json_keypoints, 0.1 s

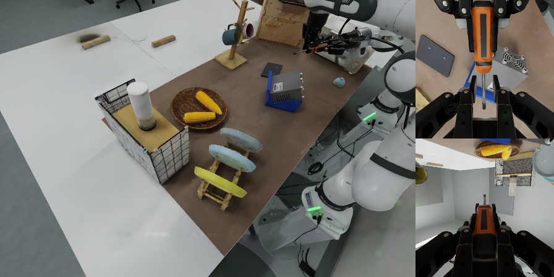R 438 -34 281, 56 80 -20, -82 57 0, 25. L 472 17 279, -13 -16 -98, -81 59 1, 28. Camera 254 958 743, 34 -44 -83, -72 -69 8
{"right": {"points": [370.3, -130.0, 305.2, 456.2, -46.7, 280.9, 419.4, -20.8, 281.0]}, "left": {"points": [487.6, 36.0, 396.8, 452.4, 31.3, 279.7, 491.4, 3.0, 279.0]}}

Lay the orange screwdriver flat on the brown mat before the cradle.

{"right": {"points": [369.9, -129.6, 305.4, 445.8, -39.3, 281.1, 429.2, -27.6, 281.2]}, "left": {"points": [483.6, 34.4, 389.9, 452.2, 28.1, 272.0, 489.5, 2.1, 272.3]}}
